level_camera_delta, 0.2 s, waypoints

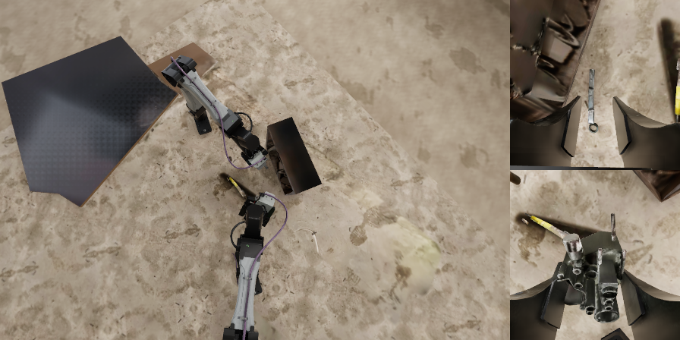R 1 942 38, 13 74 66, 91 17 -37, 67. L 16 955 253, 53 72 -45, -75 15 -64, 42. Camera 1070, 0 98 21, 100 0 0

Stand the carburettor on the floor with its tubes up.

R495535457468483497459 L484528528516497510499
